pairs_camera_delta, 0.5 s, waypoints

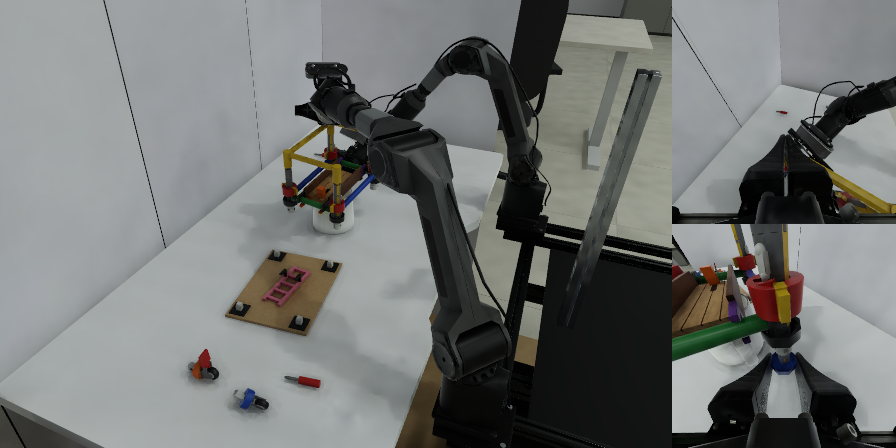R -6 -104 1241, -70 68 -21, -61 -42 67, 28. L -14 -242 1131, -1 -8 100, 100 0 1, 0. Camera 643, 0 -84 -55

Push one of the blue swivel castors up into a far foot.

R: position x=-1 y=+16 z=+9 rotation rx=-0.7 ry=-0.4 rz=+0.3 grip=-11 | L: position x=+1 y=+3 z=+1 rotation rx=-1.2 ry=+0.6 rz=+0.2
